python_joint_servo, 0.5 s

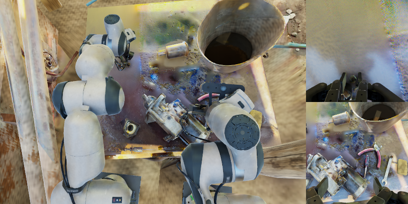R joints 10 -62 5 -163 -1 127 12, 343 -150 388, 44 1 -90, 1 -100 0, 89. L joints 5 52 -1 -83 1 134 12, 715 276 16, -1 0 -100, -15 -99 0, 28. Camera 94 3 1139, 32 6 -95, 11 -99 -3
right.servo_j([0.166, -1.077, 0.086, -2.847, -0.021, 2.208, 0.209])
right.gripper.move(0.089)
left.servo_j([0.089, 0.906, -0.017, -1.445, 0.019, 2.338, 0.206])
left.gripper.move(0.028)

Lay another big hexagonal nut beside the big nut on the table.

left.servo_j([0.090, 0.912, -0.017, -1.445, 0.019, 2.345, 0.206])
left.gripper.move(0.025)
